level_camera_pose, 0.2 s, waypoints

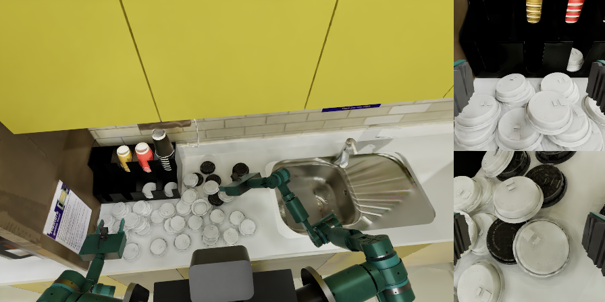R -21 1183 613, -60 73 34, 72 30 62, 79. L -514 1132 412, -6 35 93, 100 0 6, 80. Camera 1300, -2 82 57, 100 2 0
R495796403440573534572530562079 L372783353494535593600500506080

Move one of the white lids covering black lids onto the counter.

R495799404441573533572530562080
